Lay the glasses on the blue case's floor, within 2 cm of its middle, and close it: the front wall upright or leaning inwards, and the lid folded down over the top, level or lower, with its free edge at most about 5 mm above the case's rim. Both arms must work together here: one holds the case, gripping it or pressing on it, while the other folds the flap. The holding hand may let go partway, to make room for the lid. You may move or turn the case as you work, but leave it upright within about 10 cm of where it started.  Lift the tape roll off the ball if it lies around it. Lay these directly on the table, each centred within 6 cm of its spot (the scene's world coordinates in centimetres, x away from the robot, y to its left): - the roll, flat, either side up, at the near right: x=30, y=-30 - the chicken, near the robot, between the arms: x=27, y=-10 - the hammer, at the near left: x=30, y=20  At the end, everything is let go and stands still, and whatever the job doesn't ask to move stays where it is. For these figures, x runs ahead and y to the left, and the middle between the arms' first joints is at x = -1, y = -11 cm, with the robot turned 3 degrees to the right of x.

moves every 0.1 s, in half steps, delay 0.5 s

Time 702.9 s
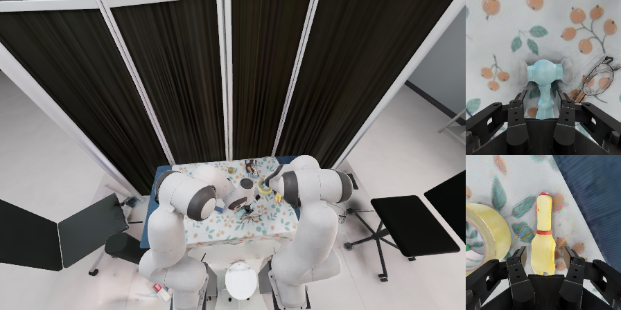C550 R578779390491599504590510457055e565626323 L517778365500600500559500419042e461628318

R500500500500500500460 L500500500500498500460
R500500500500500500460 L500500500500498500460
R500500500500500500460 L500500500500498500460
R500500500500500500460 L500500500500500500475
R499502502500500500472 L500502500498500499478
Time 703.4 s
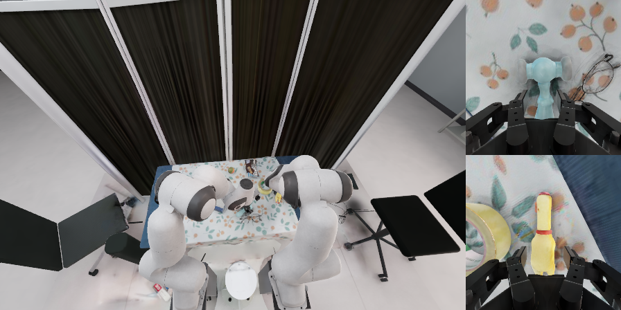C550 R578779390491599504590510457055e565626323 L516778365500600500559500419042e461628318

R498504499498500499471 L500502500498500499478
R498504499498500499471 L500502500498500499478
R500504500
R500504500
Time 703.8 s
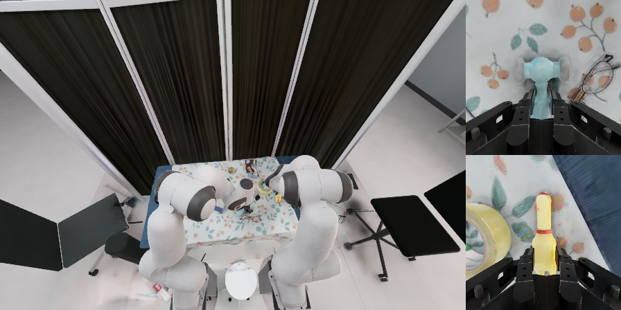C550 R578778390491599505590510457028e565626322 L516778365500600500559500420023e461628317

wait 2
R500474500 L494472501
R500442497 L487442503
R484406487500498500490 L460410496
R466376478502496501490 L429388489
R442386461503492503490 L403408484
R423410446503490503490 L387436478503502505490
R416438435503490503490 L383464473503502505490
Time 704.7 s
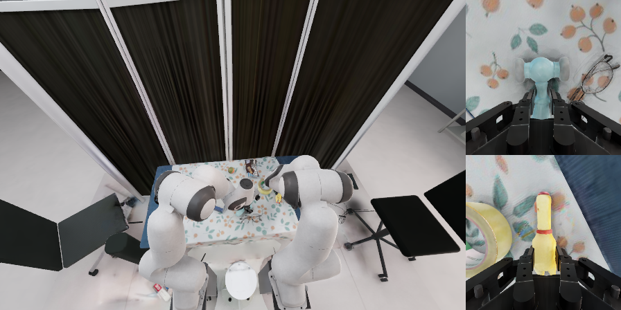C550 R578778390491600504590510458029e565625321 L517778365501600500560499420023e461627316

R439466446502494501490 L416484476
R439482448500494500490 L424492480
R438490453501492498490 L427494485
R426492451501490498490 L418494488
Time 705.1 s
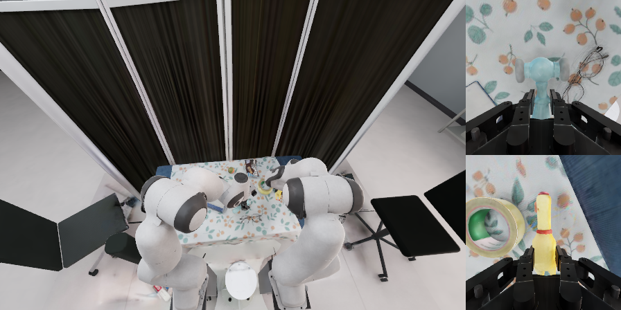C550 R573765389492600503592509462029e566619311 L509765365502600499560498420023e456620306

R440490462503494500490 L433492495
R435488466506494499490 L425490494506502499490
R431486468506492499490 L421490493506502499490
R421486465506490499490 L411490493507504498490
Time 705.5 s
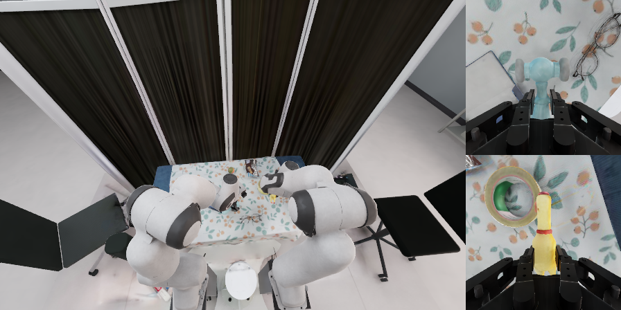C550 R563760381490599502594510467029e566615300 L495763361499600498561499421023e453616296

R436488471506494499490 L428490496507504498490
R434488470507494501490 L424490495506502499490
R431488470507494501490 L423488494
R422488466506492499490 L413490494
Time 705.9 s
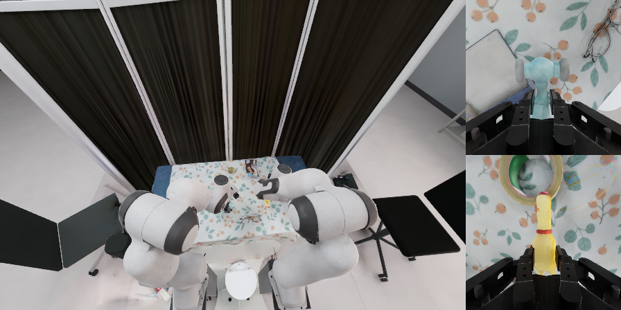C550 R552761375490600500596509472029e565615297 L484763359499600497561498421023e451615292

R436488474506494499490 L430490498504504498490
R433488472507494501490 L426490497506504499490
R431488470507494501490 L424490495506504499490
R424488464506492502490 L414490492506502499490
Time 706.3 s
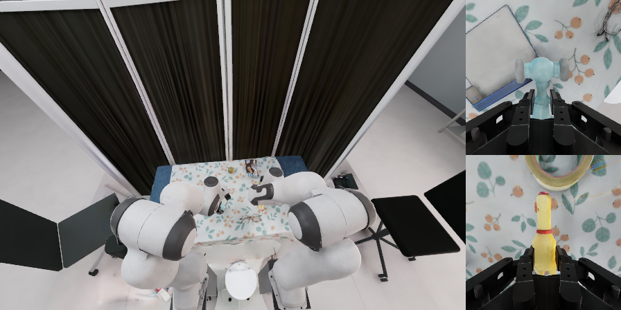C550 R542761370490600500597509478029e563614294 L472763357500600498561498420023e450614287

R439488471504494501490 L430490495506502499490
R436486464506494502490 L427490495506502499490
R434486460506494502490 L421490496506502499490
R426486451506494502490 L411490495506504499490
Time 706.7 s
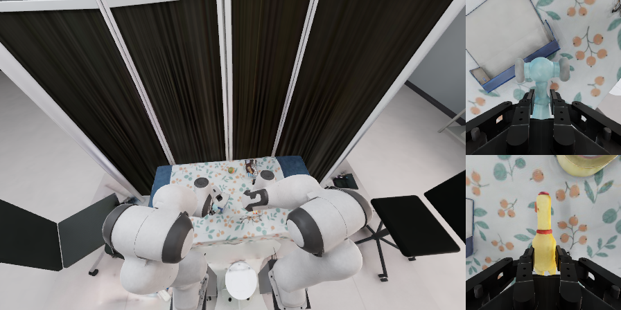C550 R531761365491600499598509483029e562614293 L460763356499600497560498420023e448613284

R442486461506496502490 L427492498506504499490
R442486454506496502490 L427498495506504499490
R443486449505494504490 L427506495504504501490
R438488440505494504490 L420512495504504501490
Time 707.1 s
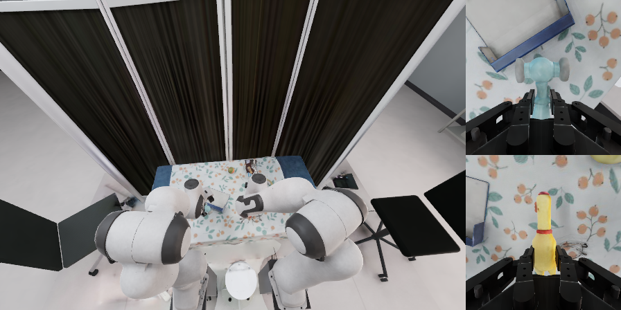C550 R521761360491600499599509490029e560614291 L449763354500600497561498421023e447613282

R451488453505496504490 L433512497504506501490
R448502453505496504490 L439530500503506503490
R447516455505494504490 L443548500503506503490
R445526456503494505490 L449558500500506503490
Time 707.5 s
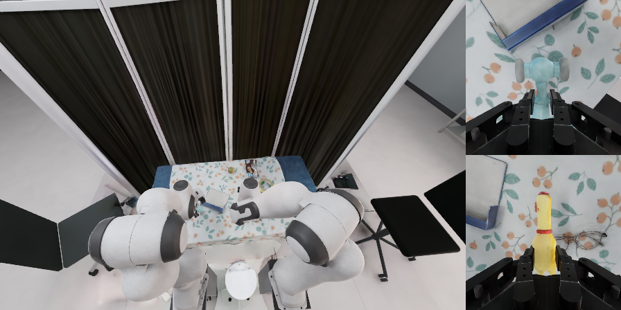C550 R511761353492600498600508495029e558614289 L438763353501600498561498421023e445613280

R447546460502494504490 L460562501499506502490
R453560470 L471558505497506500490
R459568480500498503490 L481548511498506499490
R468562489 L485536516500508500490
